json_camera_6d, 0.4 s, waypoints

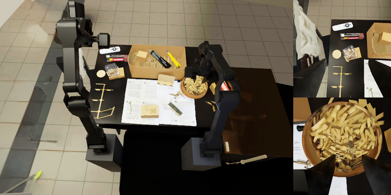R 299 -92 1005, -1 50 86, 99 13 -6, 40. L -248 -244 799, 0 -10 99, 100 2 0, 67. Camera 934, 1 -46 -89
{"right": {"position": [0.299, -0.092, 1.005], "rotation": [0.138, -0.855, 0.499, 0.990, 0.125, -0.059], "gripper": 0.040}, "left": {"position": [-0.248, -0.244, 0.799], "rotation": [0.016, -0.995, -0.103, 1.000, 0.016, 0.005], "gripper": 0.067}}

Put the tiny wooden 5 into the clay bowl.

{"right": {"position": [0.301, -0.077, 0.932], "rotation": [0.134, -0.856, 0.498, 0.991, 0.122, -0.057], "gripper": 0.060}, "left": {"position": [-0.248, -0.244, 0.799], "rotation": [0.017, -0.995, -0.103, 1.000, 0.017, 0.005], "gripper": 0.067}}
